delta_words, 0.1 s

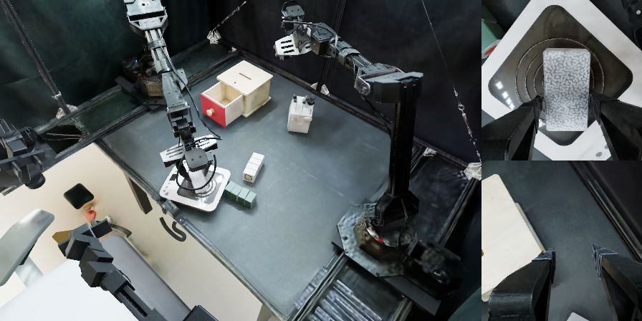R 164 602 965, -23 73 65, 94 -1 34, 31. L -120 726 536, 13 96 -23, -90 2 -44, 38. Camera 794, 1 77 63, 100 -1 0

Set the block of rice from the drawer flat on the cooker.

R right 0 tipaway 0 close 1 L right 2 down 8 away 1 tipaway 1 ccw 1 close 12
